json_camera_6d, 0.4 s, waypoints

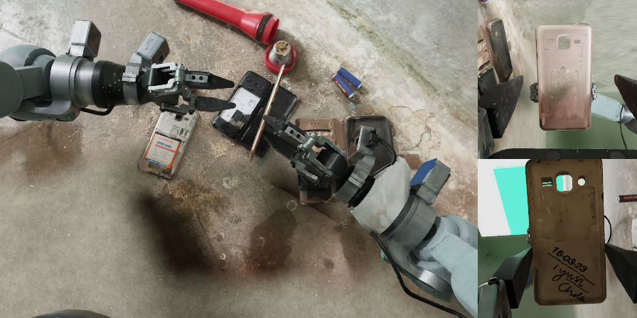R 40 -44 571, -81 -57 13, 1 21 98, 68. L -12 -91 579, 100 9 -3, -1 -21 -98, 82. Camera 706, -1 -21 -98
{"right": {"position": [0.040, -0.044, 0.571], "rotation": [0.581, -0.796, 0.168, 0.010, 0.214, 0.977], "gripper": 0.068}, "left": {"position": [-0.012, -0.091, 0.579], "rotation": [0.097, -0.974, 0.207, -0.012, -0.209, -0.978], "gripper": 0.082}}

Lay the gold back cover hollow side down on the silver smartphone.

{"right": {"position": [0.040, -0.044, 0.571], "rotation": [0.582, -0.796, 0.169, 0.008, 0.213, 0.977], "gripper": 0.057}, "left": {"position": [0.034, -0.069, 0.576], "rotation": [0.088, -0.972, 0.216, -0.012, -0.217, -0.976], "gripper": 0.082}}
